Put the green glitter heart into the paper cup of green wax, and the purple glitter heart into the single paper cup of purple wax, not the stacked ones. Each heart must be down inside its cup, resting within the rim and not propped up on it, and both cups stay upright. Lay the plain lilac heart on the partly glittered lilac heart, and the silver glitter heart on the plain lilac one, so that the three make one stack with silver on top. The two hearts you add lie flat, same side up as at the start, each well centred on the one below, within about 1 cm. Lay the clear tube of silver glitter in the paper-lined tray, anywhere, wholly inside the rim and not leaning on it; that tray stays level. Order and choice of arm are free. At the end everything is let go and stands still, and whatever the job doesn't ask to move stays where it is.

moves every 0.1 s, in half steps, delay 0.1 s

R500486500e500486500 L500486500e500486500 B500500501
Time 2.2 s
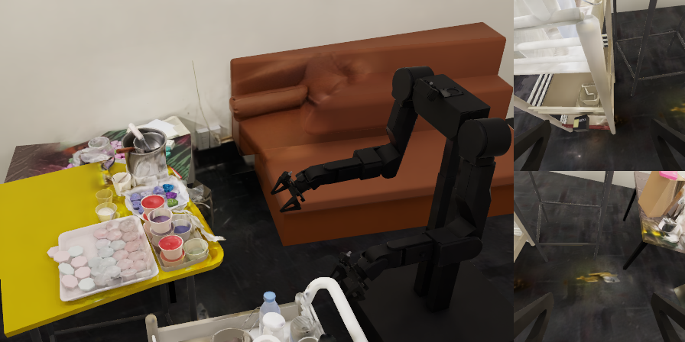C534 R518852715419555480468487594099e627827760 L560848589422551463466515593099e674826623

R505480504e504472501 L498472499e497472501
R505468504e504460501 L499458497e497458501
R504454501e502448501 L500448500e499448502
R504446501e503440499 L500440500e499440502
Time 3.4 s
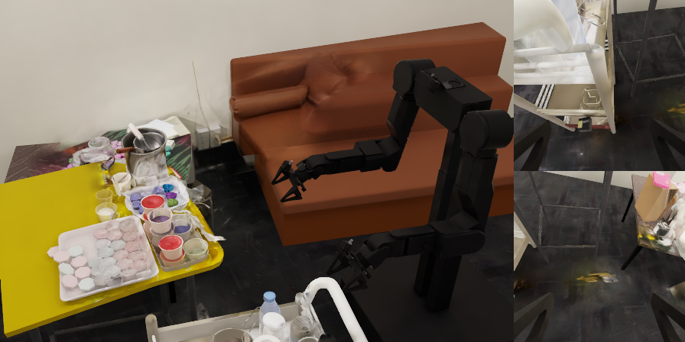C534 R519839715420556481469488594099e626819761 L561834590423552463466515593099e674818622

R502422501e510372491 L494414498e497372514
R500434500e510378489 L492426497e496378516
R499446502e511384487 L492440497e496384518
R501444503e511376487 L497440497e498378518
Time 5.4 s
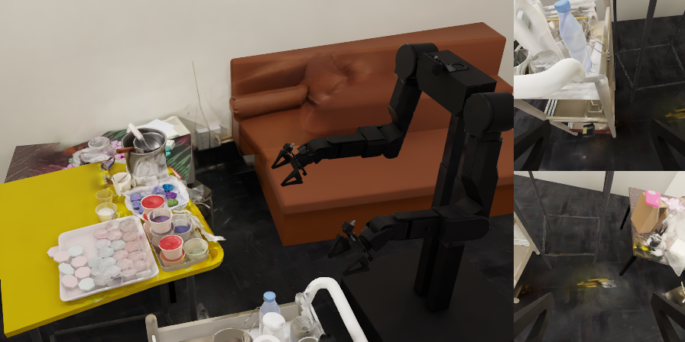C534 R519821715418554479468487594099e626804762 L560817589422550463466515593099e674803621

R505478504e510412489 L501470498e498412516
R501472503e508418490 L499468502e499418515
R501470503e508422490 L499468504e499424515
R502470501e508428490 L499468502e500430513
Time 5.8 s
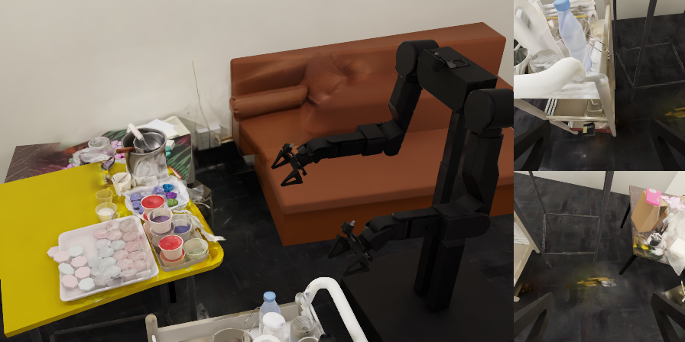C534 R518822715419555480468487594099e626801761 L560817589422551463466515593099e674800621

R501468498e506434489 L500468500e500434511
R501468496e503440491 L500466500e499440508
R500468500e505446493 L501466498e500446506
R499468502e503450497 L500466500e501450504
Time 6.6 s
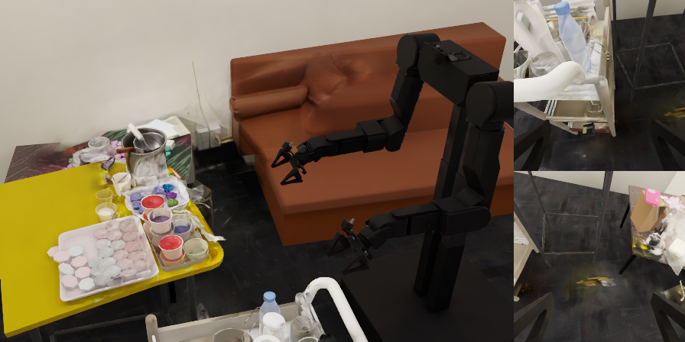C534 R518820715419556480468487594099e626795761 L560815590423551463466515593099e673795622

R499482497e501480498 L500482500e501480503
R499486497 L500488500
R499492497 L500494500
R499494497 L498496499
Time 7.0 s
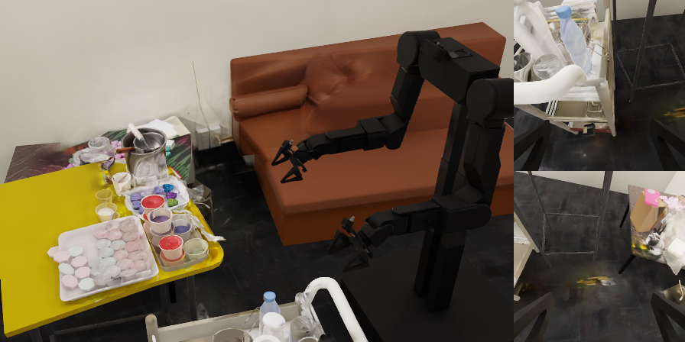C534 R519819716420556480468487594099e626793761 L560814590423552463466515593099e673793622

R499496497 L498496499
R499494497
R499496497
R499496497
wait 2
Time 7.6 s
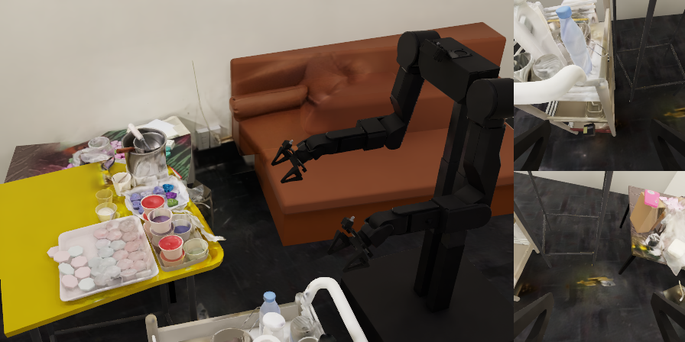C534 R518818715419556480468487594099e626793761 L560814590423551463466515593099e673793622

hold
L493488502e497498497
L475458506499502508500e485492482
L452416515498504516500e469486463
L427366527496508522500e448474439
L418332534494510528500e435462421
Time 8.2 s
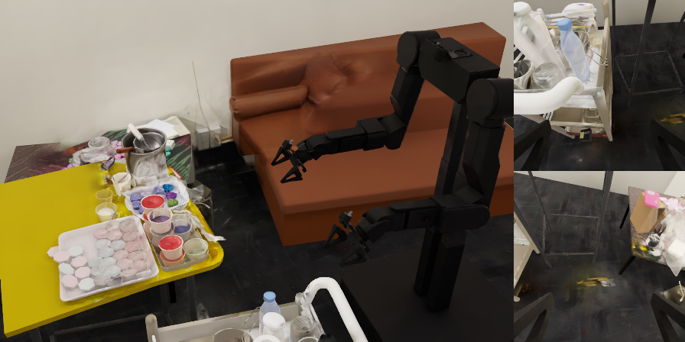C534 R518818715419556480468487594099e626793760 L553802592419547464465511593099e668790617

L423322553496516528500e429450413
L439328574500520523500e426438410
L458340587502522518500e428426406
L476360596502526511500e430414406
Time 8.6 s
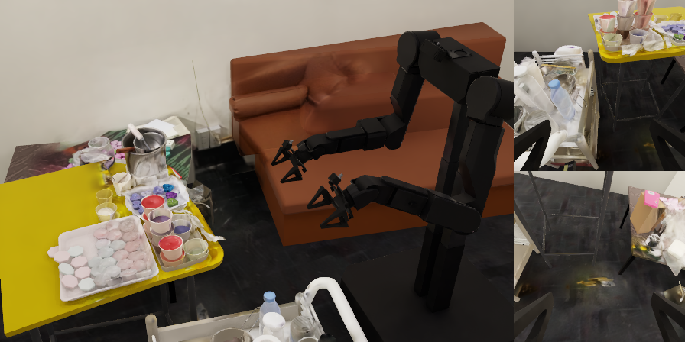C534 R518818715419556480468487594099e626793760 L540771604410535473472502596099e654779600

L499388597501526503500e436404411
L520424590503524492500e445398416
L538454582502524484500e456394422
L553480560499520478500e469396432
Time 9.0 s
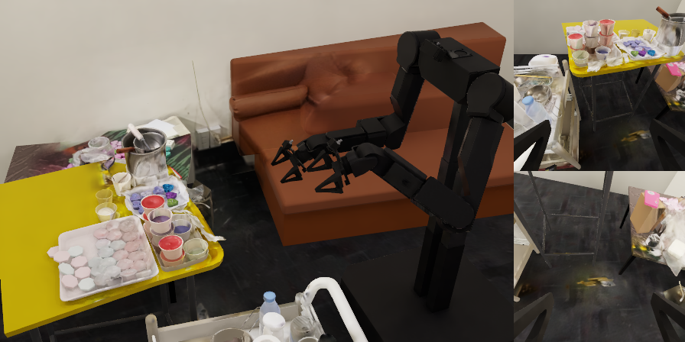C534 R518818715419556480468487594099e626793760 L543756622410542489486497599099e642761584

L564500540499516474500e479402441
L570516523496510469500e489408449
L569520510496506471500e493420459
L563520503496504475500e498434470
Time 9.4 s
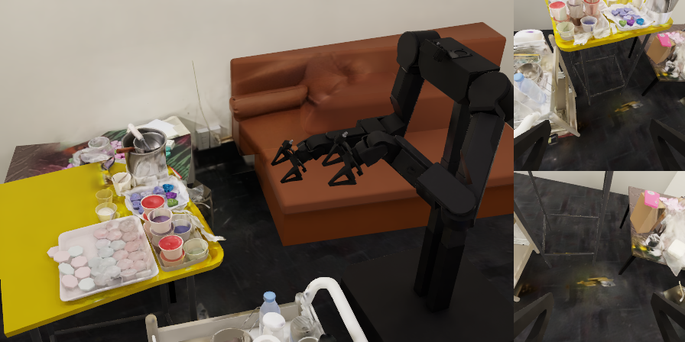C534 R518818715419556480468487594099e626793760 L555760627420560494491498600099e638744574

L551516495497502480500e503448475
L533508497498502487500e504466484
L517500495e503484492
L510500497
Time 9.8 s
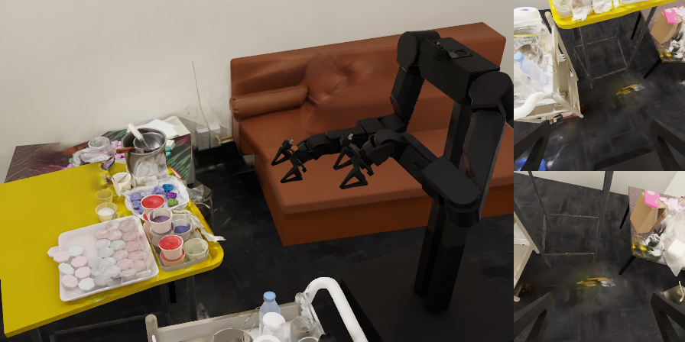C534 R518818715419556480468487594099e626793760 L562762627426567494492500600099e637737571

L506502496
L506502496
L506502496
L506502496
L503500497
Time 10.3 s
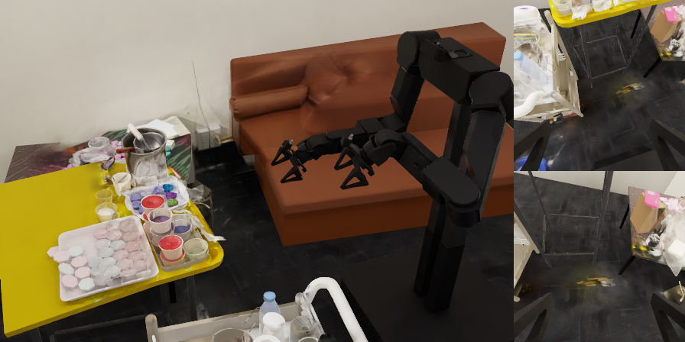C534 R518818715419556480468487594099e626793760 L562762626427568494492500600099e637737571

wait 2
B505500498
B510500496
B515500494
B519500494
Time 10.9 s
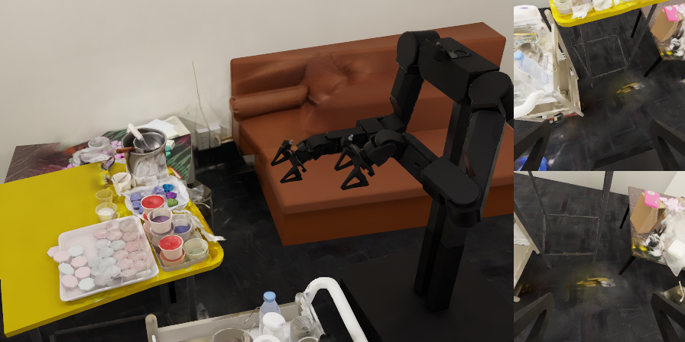C534 R517818715419556480468487594099e625793760 L561762626427568494492500600099e636736570

B520500493
B520500493
B520499493
B520499493
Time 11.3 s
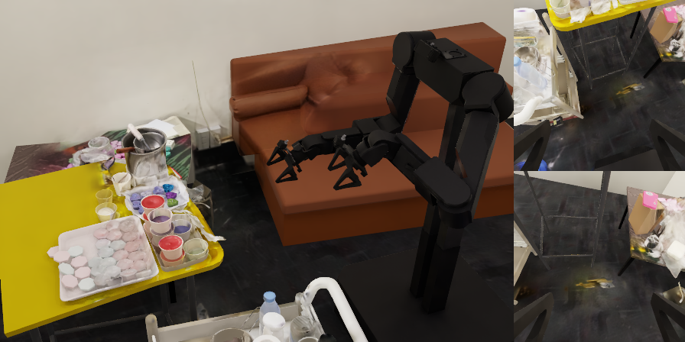C534 R513818716419556481470487594099e622793759 L556762626427568495493500600099e630736569

B520499493
B520499493
B520499493
B520499492
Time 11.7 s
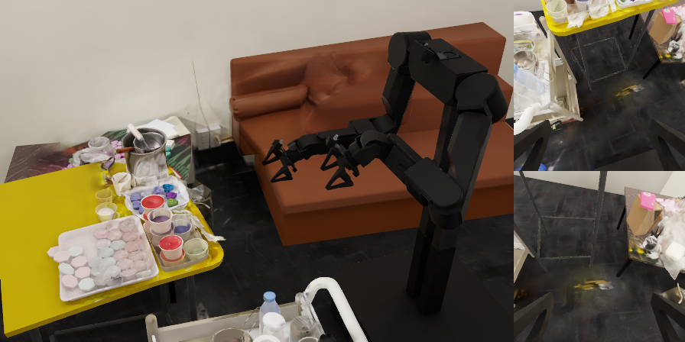C534 R508818717419556483471487595099e618793758 L550762626427568496495500600099e623736568

B520499492
B520498493
B520498493
B520498493
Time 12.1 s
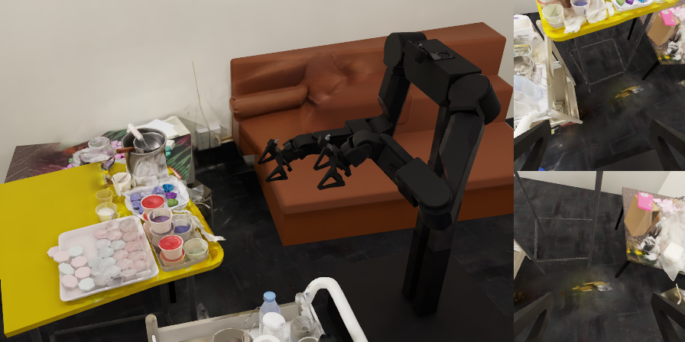C534 R504818718418556484472487595099e614793758 L544762627427568497496500600099e617736568

B520498493
B520499493
B520499493
B520499493
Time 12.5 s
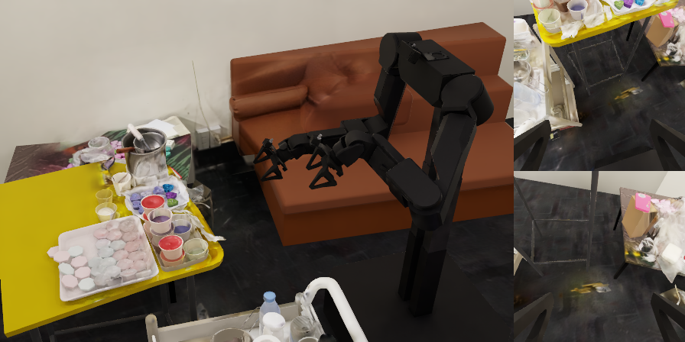C534 R500818719418556485474487596099e610793757 L538762627427568498498500600099e610736567

B520498493
B520498492
B520498492
B520498493
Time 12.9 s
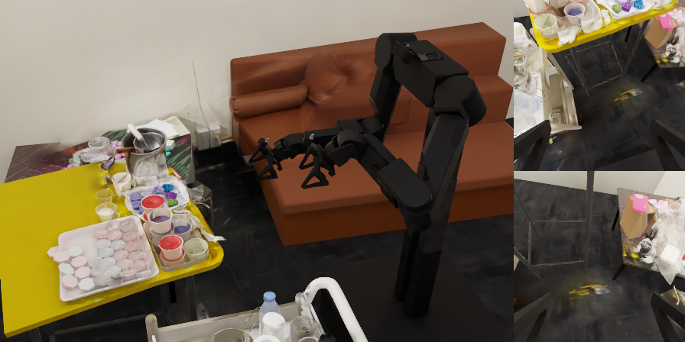C534 R495818720418556486475487596099e606793757 L532762628427568500500500600099e603736567

B519499493
B519499493
B519499493
B520498493
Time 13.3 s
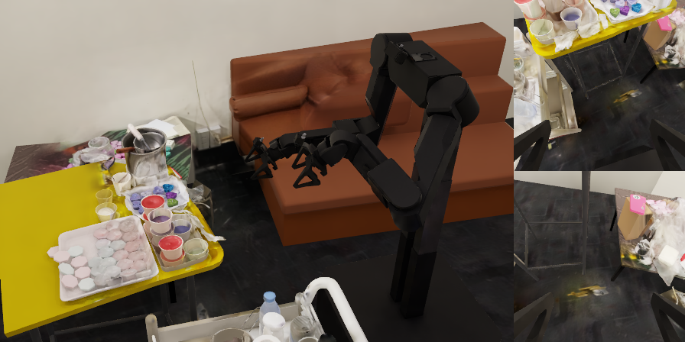C534 R491818721418556488477487596099e603793756 L527762629427568501501500600099e597736566

B520498493
B520498493
B520498493
B520499492
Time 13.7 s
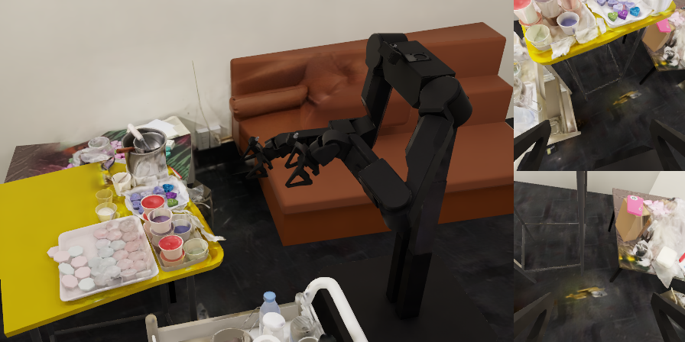C534 R487818723418556489478487597099e599793756 L521762629427568502503500600099e590736566

B520499492
B520499493
B520499493
B520498493
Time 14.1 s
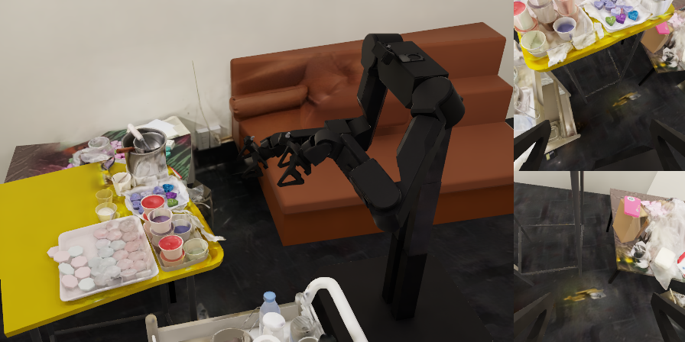C534 R482818724417556490480487597099e595793756 L515762630427568503504500600099e583736566

B520498493
B520498493
B520498493
B520499493
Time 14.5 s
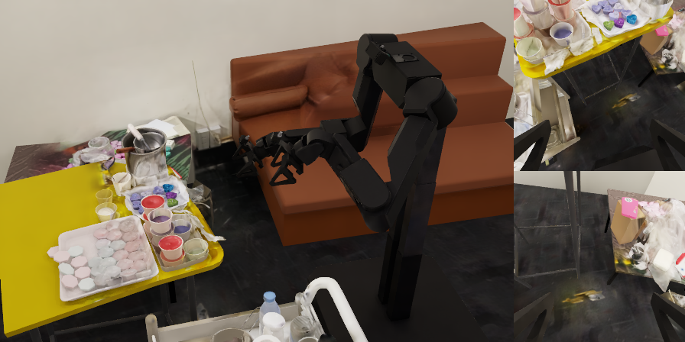C534 R478818726417556491481487597099e591793756 L510762631427568504505500600099e577736566

B520499493
B520499493
B520499493
B520498492
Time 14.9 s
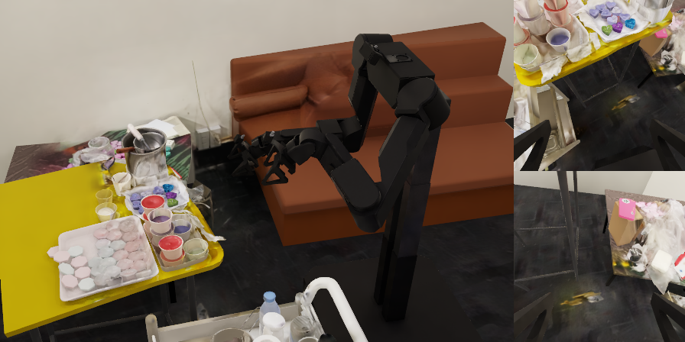C534 R474818727417556492483487598099e587793755 L504762632427568505507500600099e570736566

B520498492
B520498493
B520498493
B520499493
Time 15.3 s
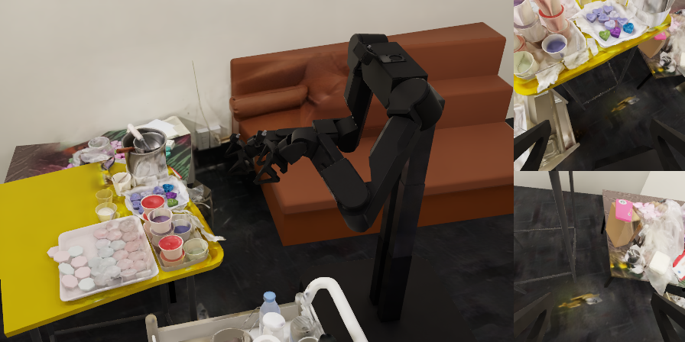C534 R470818729417556494484487598099e584793755 L498762634427568506509500600099e563736566

B520499493
B520499493
B520499493
B520498493
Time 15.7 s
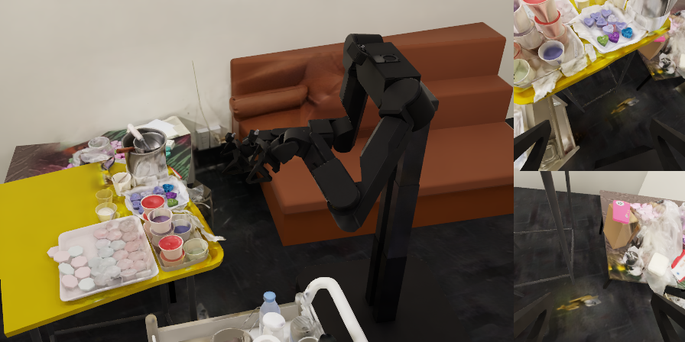C534 R465818730417556495486487598099e580793755 L493762635427568507510500599099e557736567

B520498493
B520498492
B520499492
B520499492
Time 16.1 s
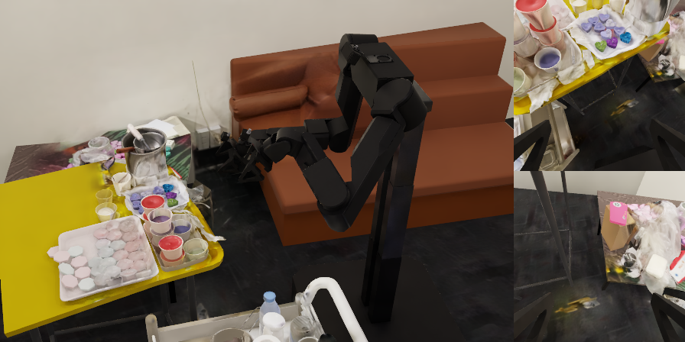C534 R461818732417556496487487598099e576793755 L487762636427568508512500599099e550736567

B520499493
B520499493
B520498493
B520498493
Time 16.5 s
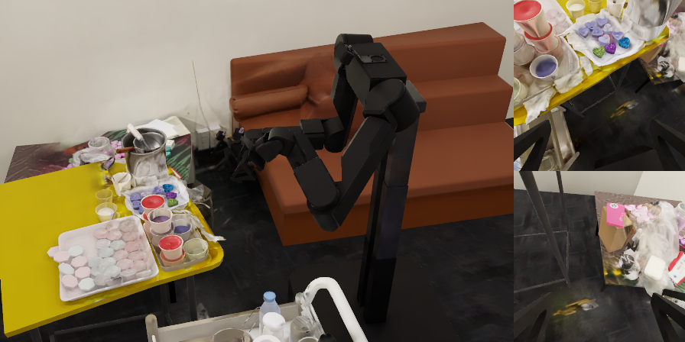C534 R457818734417556498489487599099e572793755 L481762637427568510513500599099e543736567

B521498493
B521499493
B521499493
B520499493
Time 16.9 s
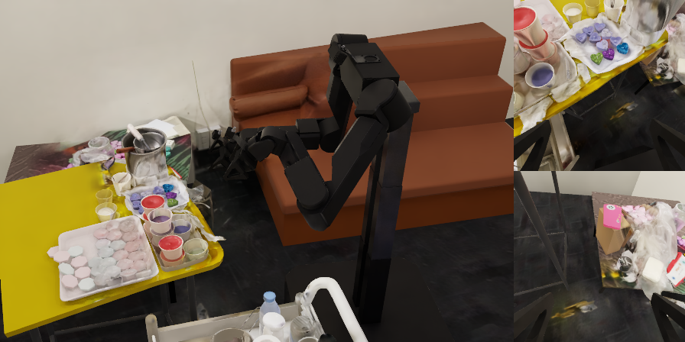C534 R453818736417556499490487599099e568793755 L476762639427568511515500599099e537736568

B520499493
B520498493
B520498492
B520498492
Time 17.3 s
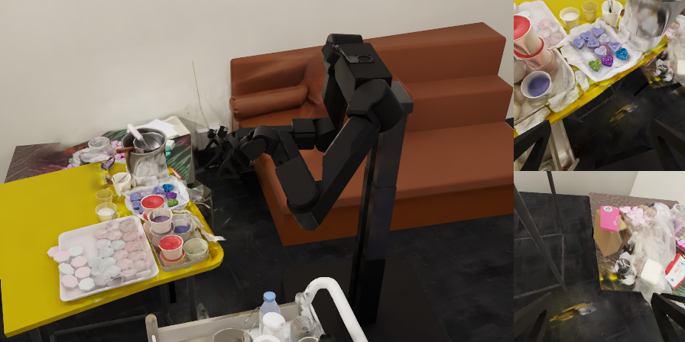C534 R449818737417556500492487599099e564793756 L470762641428568512516500599099e530736569

B520499493
B520499493
B515499495
B510499497
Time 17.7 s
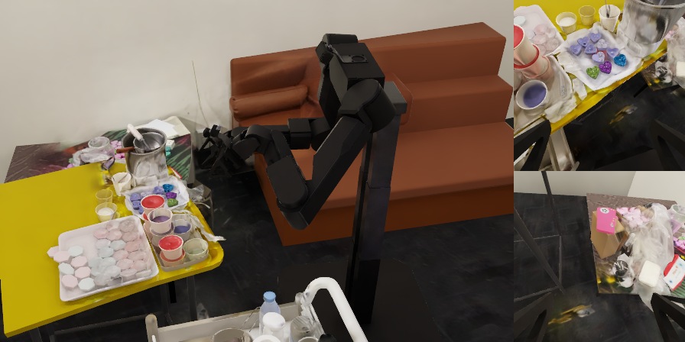C534 R445818739417556501493487599099e561793756 L465762642428568513517500598099e524736569

B506499498
hold
hold
hold
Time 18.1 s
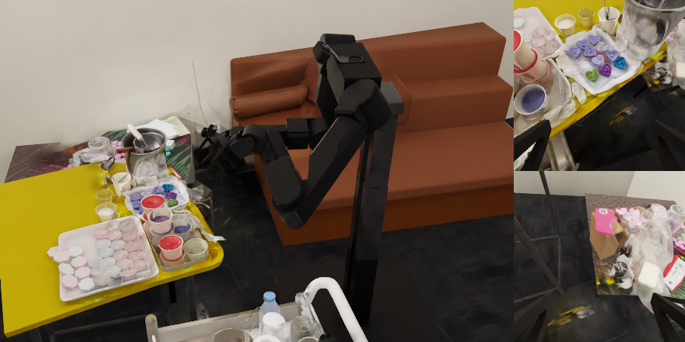C534 R444818740417556501493487599099e559793756 L463762642428568513518500598099e522736569

hold
B505500500
B510500500
B514501500
B517502500
B518502500
B518502500
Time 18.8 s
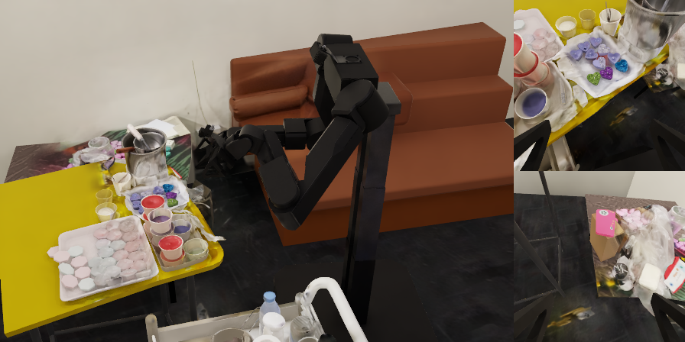C534 R440818739417556501493487599099e556793755 L460762641428568513518500598099e519736569

B518502500
B518502500
B518502500
B518502500
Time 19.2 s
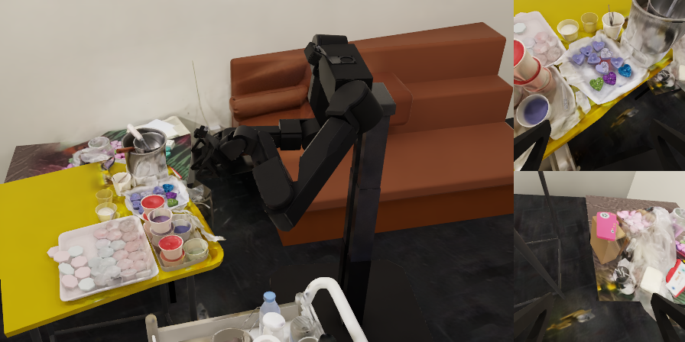C534 R436818738417556501493487599099e552793754 L456762640428568513518500598099e514736567

B513501500
B509500500
hold
hold
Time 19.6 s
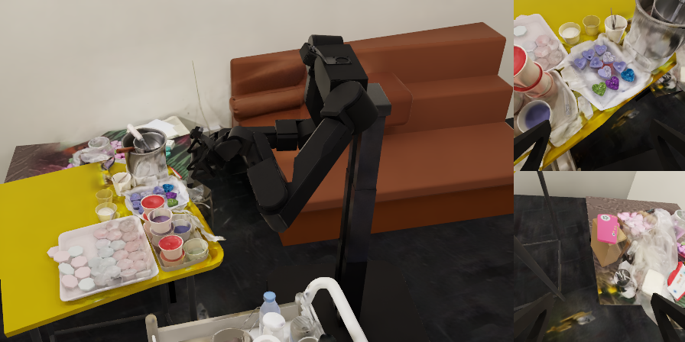C534 R433818737417556501493487599099e549793753 L453762640428568513518500598099e512736567

hold
hold
L486514503497514494489
L471532505493530487489
L453534482489524487489
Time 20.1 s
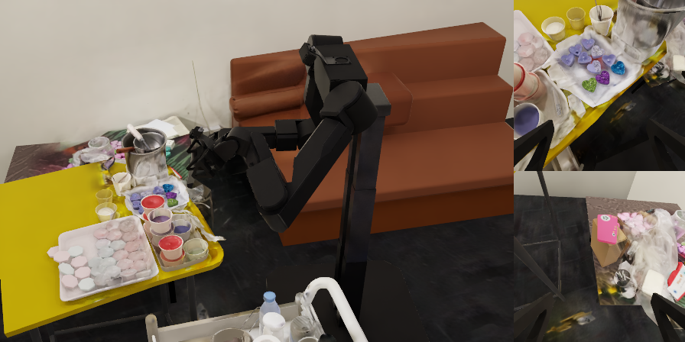C534 R433818737417556501493487599099e549793753 L453766644435572523534501594087e512735566

L452540474487520485494
L449536481489524487485
L449536485491526487488
L448536479489522485482
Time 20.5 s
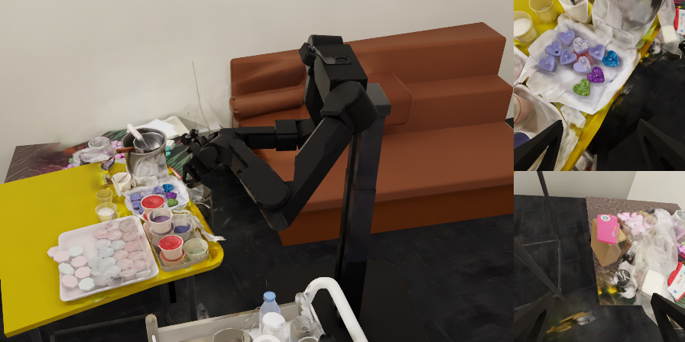C534 R433818737417556501493487599099e549793753 L446774644449580532555502583069e511732565

L449540483487524485488
L448542493489526485483
L450546498489526483489
L452556494491514489495
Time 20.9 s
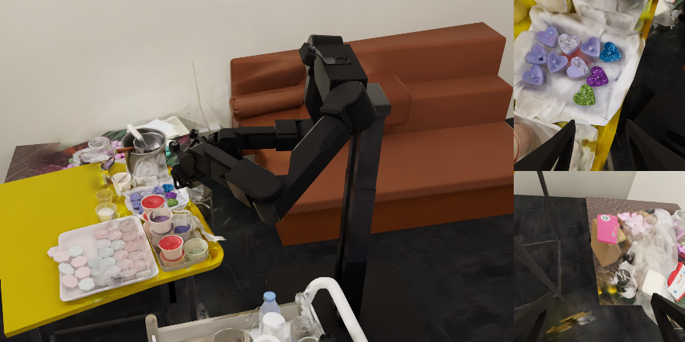C534 R433818737417556501493487599099e549793753 L439782644467587535574500568044e506729568

L455562492494502495500
L474554496
L484540499
L494526499
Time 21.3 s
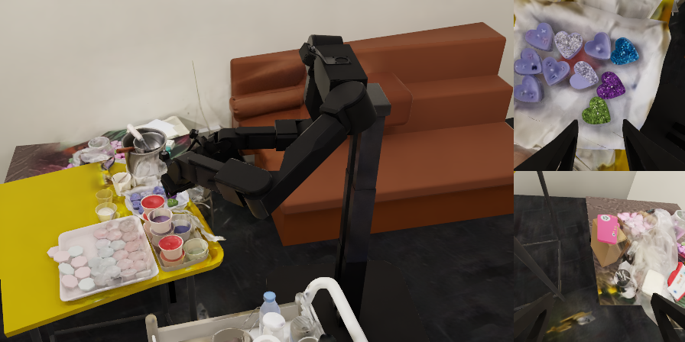C534 R433818737417556501493487599099e549793753 L432790643468589534574501567044e502730573

L500516500
L502508500
L502506502
L502506502
L502506502
L502506502
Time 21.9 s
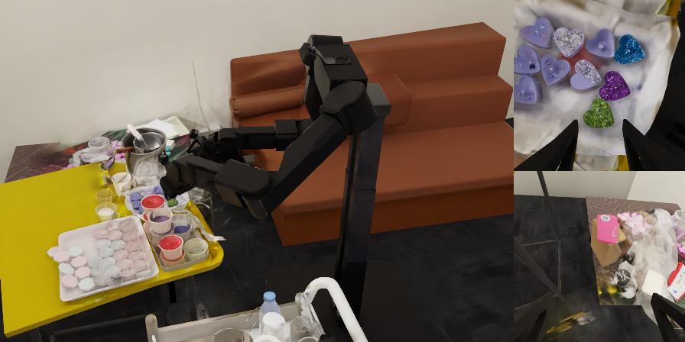C534 R433818737417556501493487599099e549793753 L432792643469589534574501567044e501731574

hold
hold
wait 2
L498504502
L494510503
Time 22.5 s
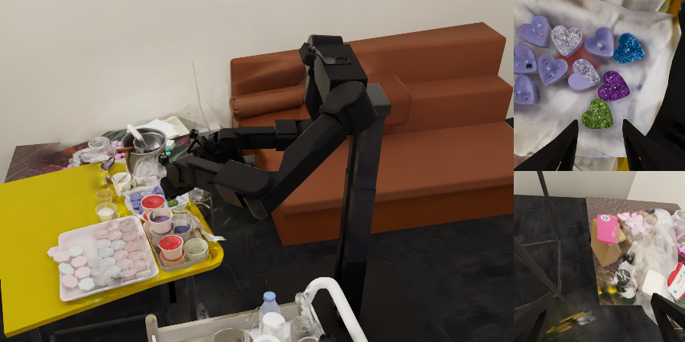C534 R433818737417556501493487599099e549793753 L432793644469589534574501567044e501731575

L494514503
L494514503
L496508500
L498510500
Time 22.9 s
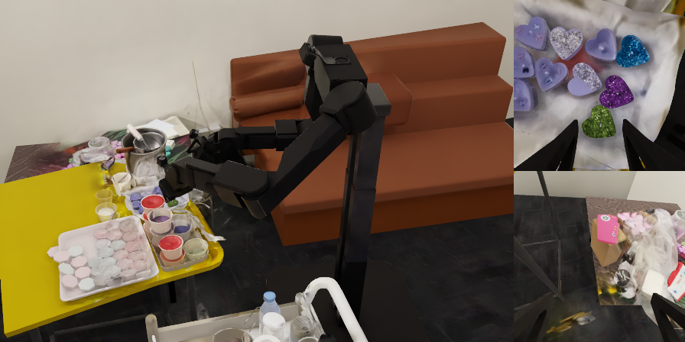C534 R433818737417556501493487599099e549793753 L430795644469589534574500567044e500732576

L498512500
L498516500
L500512502
L500510498
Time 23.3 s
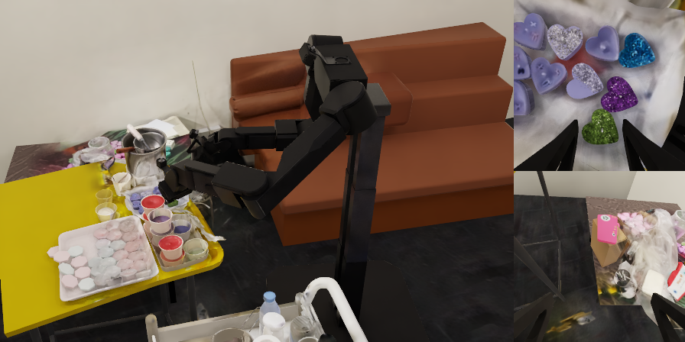C534 R433818737417556501493487599099e549793753 L430797645469589534574500567044e500733577

L500512498
L500514498
L500514500
L500512500
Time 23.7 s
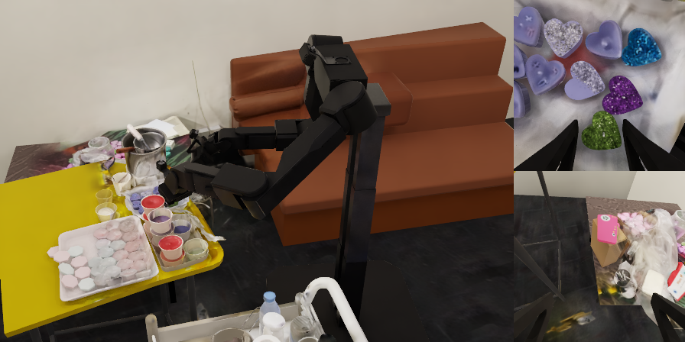C534 R433818737417556501493487599099e549793753 L430800645469589534574501567044e500734578

L502512500
L502508500
L500500500
hold
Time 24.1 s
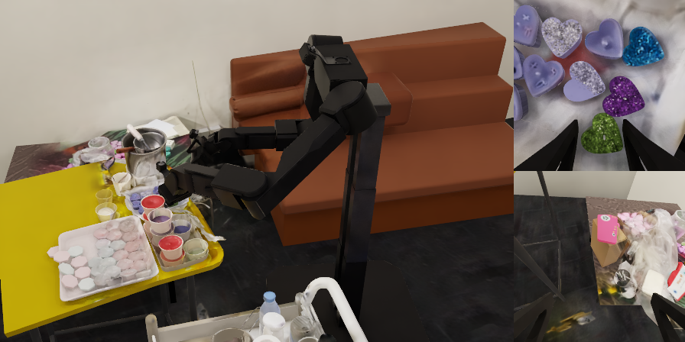C534 R433818737417556501493487599099e549793753 L429800645469589534574501567044e499734578

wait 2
L500498502500500500483
L498498500500500502483
L498500498500500500492
L500500496500500500492
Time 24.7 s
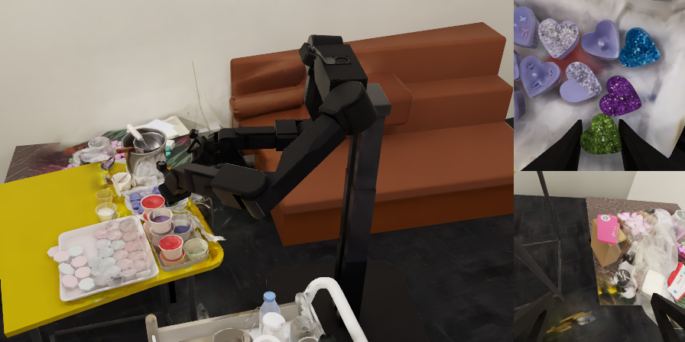C534 R433818737417556501493487599099e549793753 L429800645469589534575501566036e499734578

L499500494500498500492
L501500494
L500500496
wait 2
L500486498
L502470498
L505454494
L507444491502500504490
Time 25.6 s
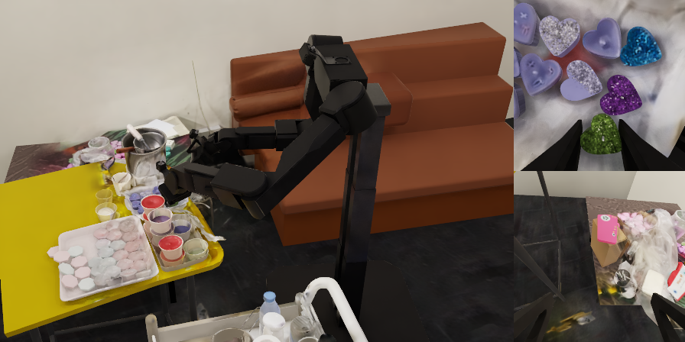C534 R433818737417556501493487599099e549793753 L431799644471590533574500567036e500733577

L510444473503490506490
L519452462503484506490
L531464448503482506490
L537474447506480505490
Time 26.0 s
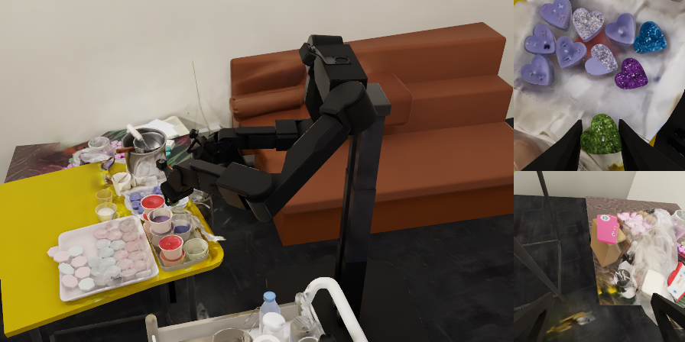C534 R433818737417556502493487599099e549793753 L432792634463589528564503576036e506731570

L542480452506482505490
L538476453504482504490
L536472451503480506490
L534472451505480507490
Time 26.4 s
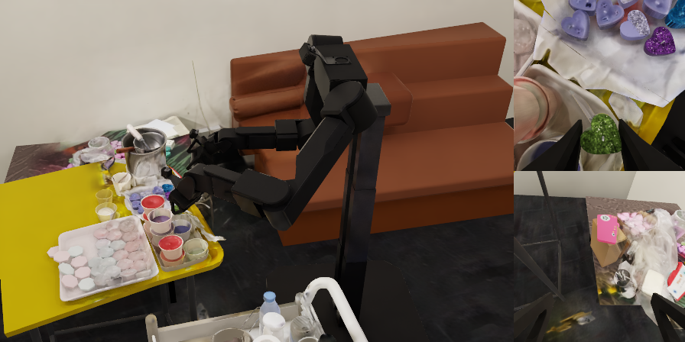C534 R433818737417556502493487599099e549793753 L439790621457588521549503587036e516730561

L539476449506480505490
L537476449504478504490
L534474451503480506490
L534474453505482507490
